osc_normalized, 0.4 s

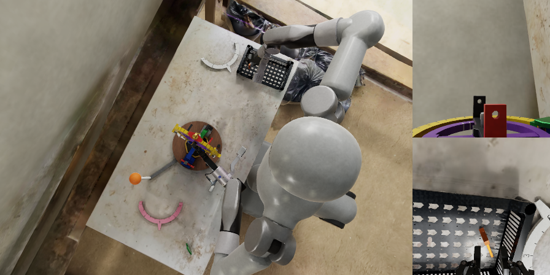R 284 -480 65, 22 6 -97, 95 21 23, 24. L 355 35 202, 92 -38 0, 1 1 -100, 18. Camera 256 127 1434, 6 -12 -99, -91 -42 0

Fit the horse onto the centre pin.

[-0.007, -0.034, -0.015, -0.007, -0.004, 0.012, 0.30, 0.000, 0.000, 0.000, 0.000, 0.000, 0.000, 1.00]
